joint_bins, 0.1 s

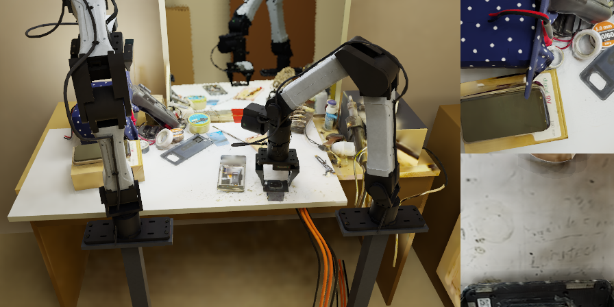R joints 54 103 58 -45 0 61, 172 -73 13, -1 0 -100, -12 -99 0, 69. L joints 13 77 99 -85 6 11, 274 353 321, 47 -1 -88, 0 -100 1, 98. Camera -772 121 788, 81 -6 -58, -7 -100 0

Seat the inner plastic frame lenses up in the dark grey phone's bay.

128 128 130 127 128 128 162 128 128 128 128 128 128 255
